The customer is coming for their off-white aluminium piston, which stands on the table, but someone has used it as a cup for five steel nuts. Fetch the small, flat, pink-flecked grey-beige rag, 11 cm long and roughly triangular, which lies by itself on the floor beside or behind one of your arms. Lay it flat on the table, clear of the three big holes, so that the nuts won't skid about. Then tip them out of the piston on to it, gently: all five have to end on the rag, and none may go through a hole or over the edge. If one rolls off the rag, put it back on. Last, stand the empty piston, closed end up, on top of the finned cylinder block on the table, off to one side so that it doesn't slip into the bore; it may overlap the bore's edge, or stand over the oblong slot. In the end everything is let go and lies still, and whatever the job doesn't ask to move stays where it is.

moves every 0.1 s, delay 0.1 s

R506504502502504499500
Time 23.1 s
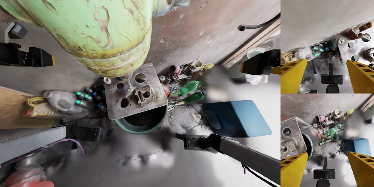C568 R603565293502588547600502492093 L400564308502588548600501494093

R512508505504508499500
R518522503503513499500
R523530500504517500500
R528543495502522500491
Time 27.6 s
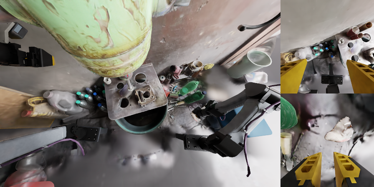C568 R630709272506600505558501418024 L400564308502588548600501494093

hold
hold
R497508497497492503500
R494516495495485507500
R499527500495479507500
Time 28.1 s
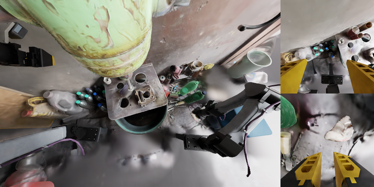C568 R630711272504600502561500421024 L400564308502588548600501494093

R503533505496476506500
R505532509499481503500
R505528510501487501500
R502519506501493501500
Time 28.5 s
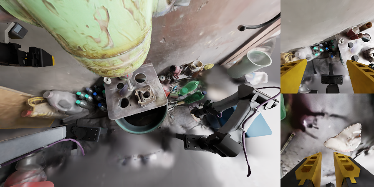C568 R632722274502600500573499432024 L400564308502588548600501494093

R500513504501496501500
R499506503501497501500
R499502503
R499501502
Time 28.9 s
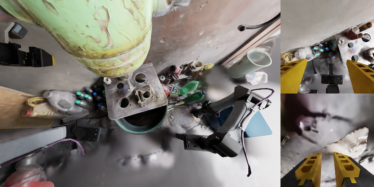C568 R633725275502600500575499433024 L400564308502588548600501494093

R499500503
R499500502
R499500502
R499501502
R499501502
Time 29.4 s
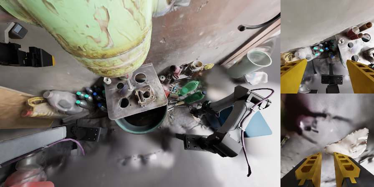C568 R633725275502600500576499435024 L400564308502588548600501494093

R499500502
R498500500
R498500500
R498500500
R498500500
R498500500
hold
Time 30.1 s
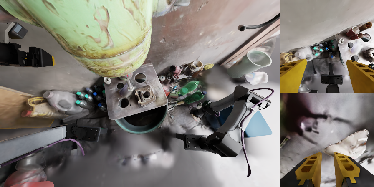C568 R633725275502600500576499435024 L400564308502588548600501494093

R498503500501501501500
R498506501
R499507501502501500500
R501506502
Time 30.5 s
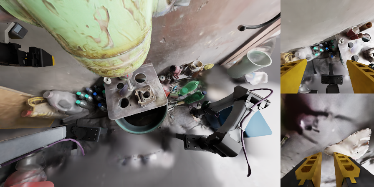C568 R632727274500600500576500435024 L400564308502588548600501494093

R503505503501501499500
R503505504
R500500500500500500500
hold
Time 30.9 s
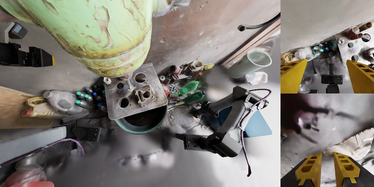C568 R632727274499600500576500435024 L400564308502588548600501494093

hold
R500498500
R500497500
R500496501
R501495502
R501494502
R501493502
R501493502
R502492502
R502491503
R502490503
R502490503
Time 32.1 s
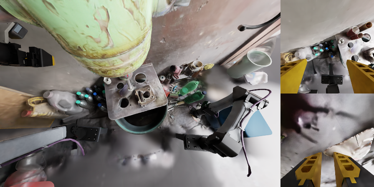C568 R631727274499600500576500435024 L400564308502588548600501494093

R503490504
R504491505501500499475
R505491506501500499475
R506491507501500499488
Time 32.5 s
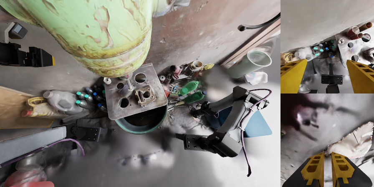C568 R630727273498600499576500435011 L400564308502588548600501494093

R506491507501500499490
R507491507501500498490
R507492507501500498490
R507492507
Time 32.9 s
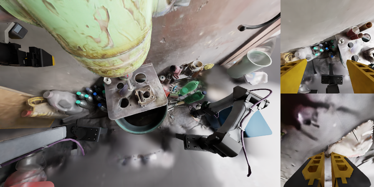C568 R630727273498600499576501435010 L400564308502588548600501494093

R507491507
R507491507
R507490507
R500500500500500500490
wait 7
R501495498
R502490496499499501490
R503482494
R504475492
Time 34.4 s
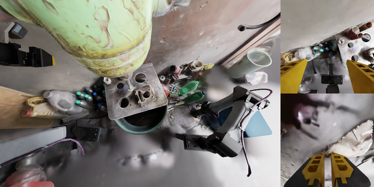C568 R630726272497600498577501436010 L400564308502588548600501494093

R508464492498500501490
R514456497
R518444501501501499490
R516437500500503499490
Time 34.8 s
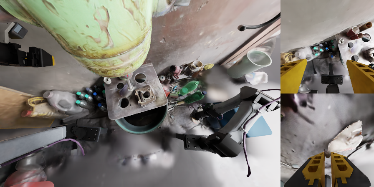C568 R629716266493600495576502435010 L400564308502588548600501494093

R505429498499504500490
R495424496497505501490
R485421495496506501490
R479421494495508501490
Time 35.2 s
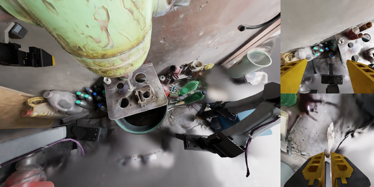C568 R628694264492599494573501432010 L400564308502588548600501494093

R473422494494509501490
R470423494493510501490
R468425492493512500490
R465427489492513500490
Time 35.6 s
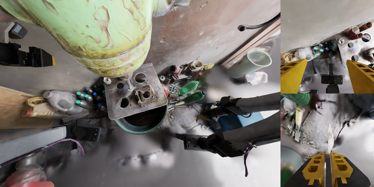C568 R620670265492599492569500428010 L400564308502588548600501494093

R462429489492513499490
R461431489493514498490
R458434488494515496490
R456437486494516496490
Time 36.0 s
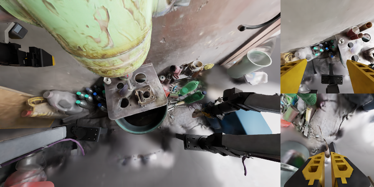C568 R609649266494600492564497423010 L400564308502588548600501494093

R454442488496516495490
R454445491498517494490
R452449495501518494490
R450452497503519494490
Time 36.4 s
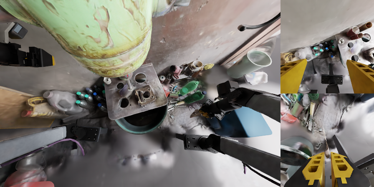C568 R592633265498600491559494419010 L400564308502588548600501494093

R446458497503519495490
R443461498503518495490
R443466500505518497490
R443469502506517498490
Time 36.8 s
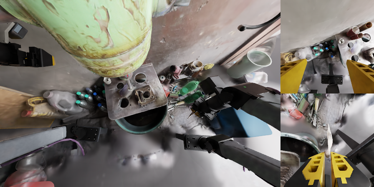C568 R572623265500600494554495416010 L400564308502588548600501494093

R445477502506516500490
R446483503505514501490
R451488502505512502490
R454490502505510502490
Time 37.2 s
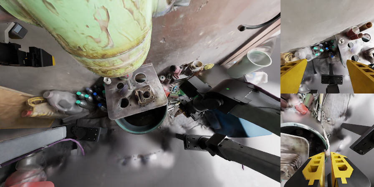C568 R554619265501600497549497413010 L400564308502588548600501494093

R459491503505509502490
R462491504505508503490
R468491505505507503490
R472491505505505503490
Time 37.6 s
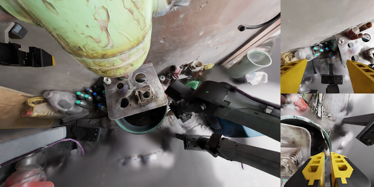C568 R544619263502600496546496411010 L400564308502588548600501494093

R479491505505504503490
R484491505505503503490
R489491506505502504490
R490491507505502504490
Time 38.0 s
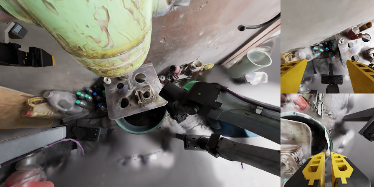C568 R541619262502600496545496411010 L400564308502588548600501494093

R491491507505502503490
R490491507505502504490
R491491507505501504490
R492492507504501503490
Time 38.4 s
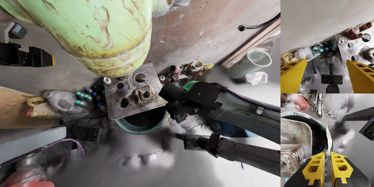C568 R539618263501600497544497410010 L400564308502588548600501494093

R495494505503501502490
R497495504
R500498502
R501499501
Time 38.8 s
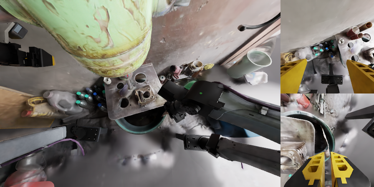C568 R538617264499600499543500410010 L400564308502588548600501494093

R501499501
R501499501
hold
hold
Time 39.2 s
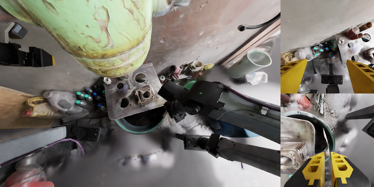C568 R538617264499600500543500410010 L400564308502588548600501494093

hold
hold
hold
hold
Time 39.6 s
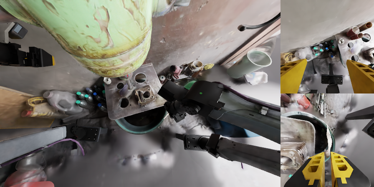C568 R538617264500600500543500410010 L400564308502588548600501494093

hold
hold
hold
hold
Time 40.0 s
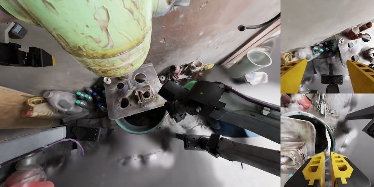C568 R538617264499600500543500410010 L400564308502588548600501494093

hold
hold
hold
hold
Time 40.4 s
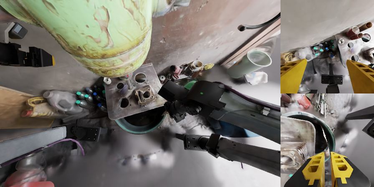C568 R538617264499600500543500410010 L400564308502588548600501494093

hold
hold
hold
hold
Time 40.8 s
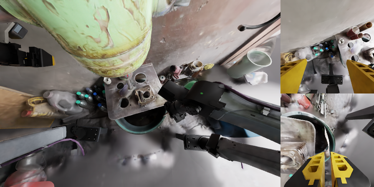C568 R538617264499600500543500410010 L400564308502588548600501494093

hold
hold
hold
hold
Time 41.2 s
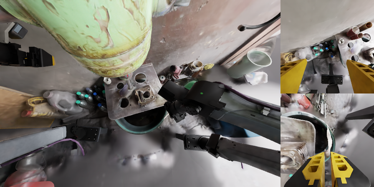C568 R538617264499600500543500410010 L400564308502588548600501494093

hold
hold
hold
hold
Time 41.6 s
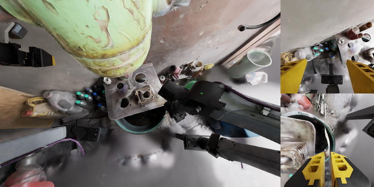C568 R538617264499600500543500410010 L400564308502588548600501494093

hold
hold
hold
hold
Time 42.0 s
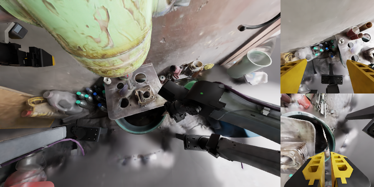C568 R538617264499600500543500410010 L400564308502588548600501494093

hold
hold
hold
hold
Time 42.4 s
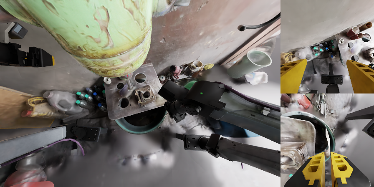C568 R538617264499600500543500410010 L400564308502588548600501494093

hold
hold
hold
hold
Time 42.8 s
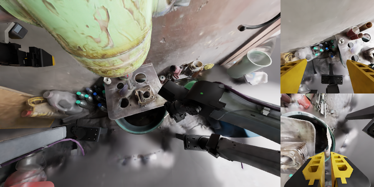C568 R538617264499600500543500410009 L400564308502588548600501494093

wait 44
R496501505500500502491
R492502510499501504491
R489503518499503505491
R486503524498505507491
R483505534498507507491
R482507539498508507491
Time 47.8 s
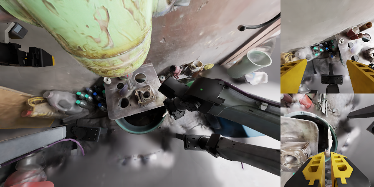C568 R536616269495600501539502408009 L400564308502588548600501494093

R481509545499508506491
R482510549499508506491
R483511552501506504491
R484511554502505503491
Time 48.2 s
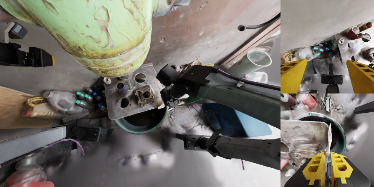C568 R532618283492600502530504405009 L400564308502588548600501494093

R483512554504503502491
R483514554505503502491
R483517554505503502491
R484521555506504502491
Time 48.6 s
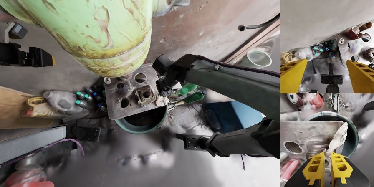C568 R527620298490599505527508404009 L400564308502588548600501494093

R484523556506505502491
R484525555507506502491
R484526554506506502491
R487529551505507501491
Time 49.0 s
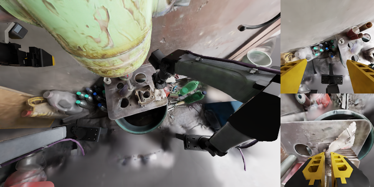C568 R522625312488599511524513404009 L400564308502588548600501494093

R492529547503508500491
R496529542502509499491
R499526537501509498491
R499525533501508498491
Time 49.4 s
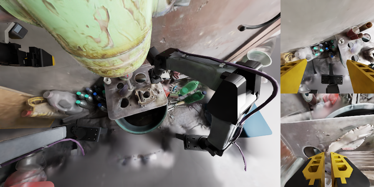C568 R518631324487598515519517403009 L400564308502588548600501494093

R501523526500507498491
R503522520499506498491
R504521515499505498491
R505520512498505498491
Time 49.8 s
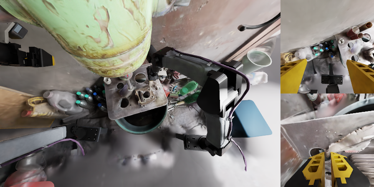C568 R516633330487598517516519403009 L400564308502588548600501494093

R506517510499504498491
R506514509499503499491
R506514508499503499515
R506514508499503499515
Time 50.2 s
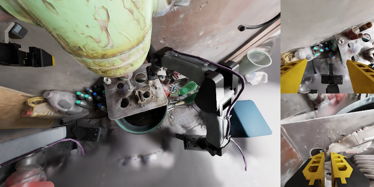C568 R515633331487598518515519403011 L400564308502588548600501494093

R506514508499503499513
R506514508499503499500
R506513508499503499500
R506513507499503499500
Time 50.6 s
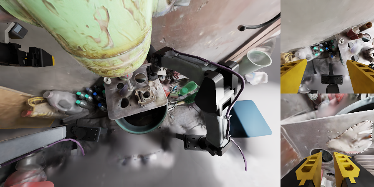C568 R516634332487598517514519403023 L400564308502588548600501494093

R504510504
R501505502
hold
hold
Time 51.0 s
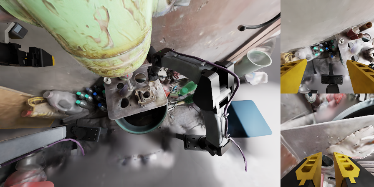C568 R517637332488598516512517402023 L400564308502588548600501494093

hold
R503492494498497498500 L501500503502500501500
R507484487495494497500 L501501506504499501500
R509469486496488496500 L504505509504499501500
R513458482496483493500 L506508511505499502500
R515447481502473489500 L511510511506500501500
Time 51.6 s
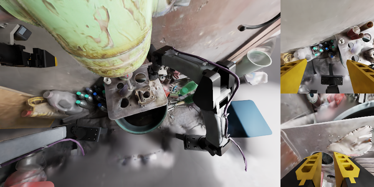C568 R518632332490598515519516403023 L401568310503588547600501493093

R517438481508464486500 L512512511506499501500
R515436480514458484508 L513514510506499501500
R509434480518455484508 L513514511506499501500
R506444473518453483513 L513516511505499501494
